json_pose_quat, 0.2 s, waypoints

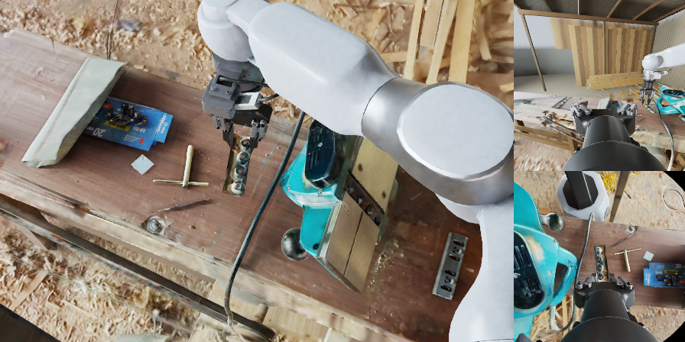R 607 -48 54, -6 2 -100, 36 93 0, 33. L 420 330 258, 93 -26 -25, -26 -96 0, 90. Camera 121 -26 941, 44 -4 -90, -10 -100 0
{"right": {"position": [0.607, -0.048, 0.054], "rotation": [0.034, -0.182, -0.983, -0.005], "gripper": 0.033}, "left": {"position": [0.420, 0.330, 0.258], "rotation": [0.081, 0.784, -0.106, 0.606], "gripper": 0.090}}

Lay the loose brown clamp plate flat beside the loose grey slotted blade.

{"right": {"position": [0.608, -0.050, 0.062], "rotation": [0.033, -0.175, -0.984, -0.005], "gripper": 0.000}}
